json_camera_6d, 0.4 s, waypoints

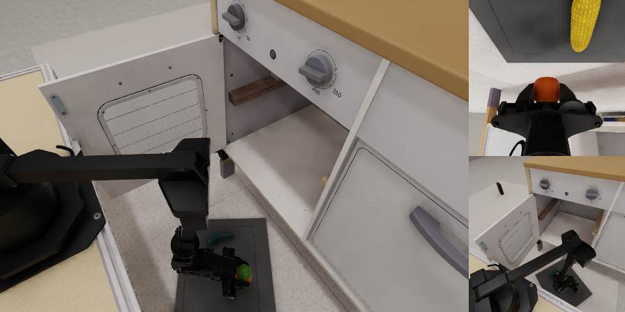R 20 268 616, 74 41 53, -3 -77 64, 36. Camera 742, 0 -65 -76
{"arm": {"position": [0.020, 0.268, 0.616], "rotation": [-0.672, 0.491, 0.554, -0.032, -0.767, 0.641], "gripper": 0.036}}

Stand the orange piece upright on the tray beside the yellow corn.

{"arm": {"position": [-0.001, 0.316, 0.625], "rotation": [-0.655, 0.455, 0.604, 0.068, -0.760, 0.646], "gripper": 0.030}}
